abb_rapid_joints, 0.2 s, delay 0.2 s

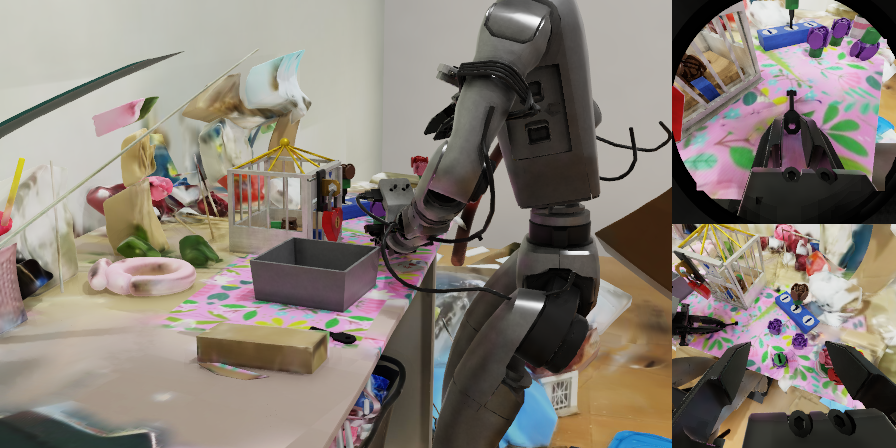R joints 14 -14 -55 -38 -3 45 80, 162 -279 161, 75 29 -60, 35 -94 -2, 82. L joints -28 32 -75 11 -30 -7 13, 204 -57 8, 48 -76 -44, -85 -53 -1, 17. Camera -66 1226 368, 26 -94 -24, -96 -26 0
T_ROB_R: MoveAbsJ [14.2,-14.5,-54.6,-37.7,-2.6,45.5,80.5], vmax, fine, tool0;
T_ROB_R: g_MoveTo 81.8;
T_ROB_L: MoveAbsJ [-28.3,32.3,-75.2,10.6,-30.2,-7.2,12.8], vmax, fine, tool0;
T_ROB_L: g_MoveTo 17.2;

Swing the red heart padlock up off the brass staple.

T_ROB_L: MoveAbsJ [-28.6,35.4,-75.5,2.6,-30.7,-2.0,15.7], vmax, fine, tool0;
T_ROB_L: g_MoveTo 0.0;
